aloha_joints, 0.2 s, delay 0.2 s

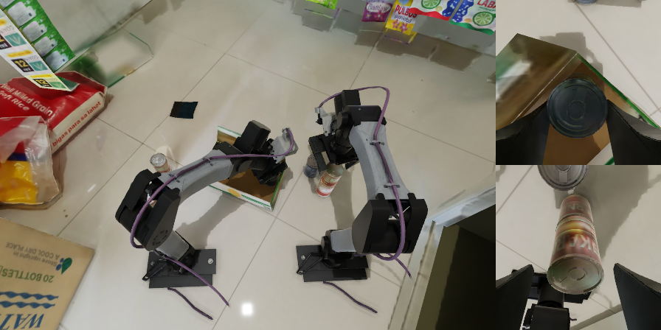R joints -2 79 73 -74 -3 -15, 229 -238 162, 18 4 -98, 23 -97 1, 82. L joints -42 89 58 -19 19 23, 259 -59 102, 24 -65 -72, -95 -32 -2, 53. Camera -158 19 900, 48 0 -88, -3 -100 -2
[-0.733, 1.554, 1.016, -0.333, 0.327, 0.397, 0.61, -0.031, 1.379, 1.273, -1.287, -0.044, -0.260, 0.94]

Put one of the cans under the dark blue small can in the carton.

[-0.751, 1.609, 1.018, -0.317, 0.313, 0.382, 0.46, -0.035, 1.392, 1.272, -1.283, -0.045, -0.263, 0.95]
